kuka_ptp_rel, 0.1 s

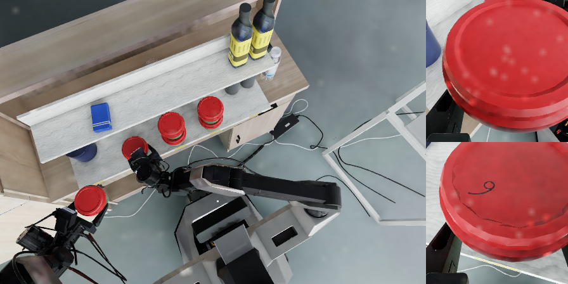R joints 55 166 -118 -30 -41 11, 458 135 119, 91 19 -37, 21 -98 0, 75. L joints 23 109 -29 -32 -66 51, 337 312 230, 56 -74 -38, -80 -60 1, 76. Camera 99 14 1117, 25 -14 -96, -48 -88 0

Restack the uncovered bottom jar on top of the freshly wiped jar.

R: PTP_REL {A1 0.09, A2 0.17, A3 0.16, A4 -0.94, A5 -0.25, A6 0.10}
R: GRIP(106.0)
L: GRIP(57.6)
